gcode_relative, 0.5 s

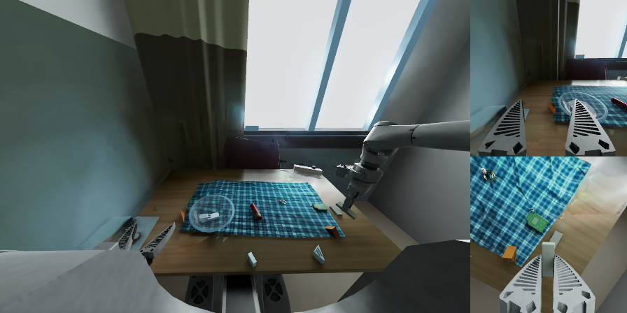R 204 -535 72, 0 -1 -100, 50 -87 1, 27. L 58 291 165, 97 0 -24, 0 -100 0, 118. Base. Camera -243 25 586, 89 -3 -45, -3 -100 1

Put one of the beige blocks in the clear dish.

T1 G91 G1 X14.9 Y120.5 Z14.5 A-1.3 B-2.5 C11.2 S22.2
